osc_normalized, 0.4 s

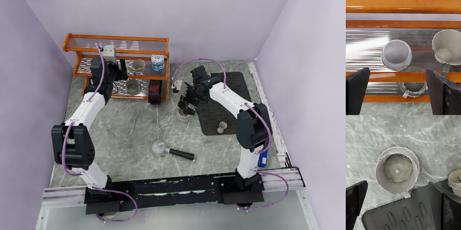R 387 -85 103, 17 57 -80, 96 -29 0, 87. L 542 244 225, 94 -12 -32, -13 -99 0, 79. Camera -100 17 957, 45 -3 -89, -7 -100 0

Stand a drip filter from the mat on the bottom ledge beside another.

[0.129, -0.292, 0.244, 0.049, -0.014, -0.580, -0.99, -0.512, -0.215, -0.087, 0.000, -0.030, -0.265, -0.99]
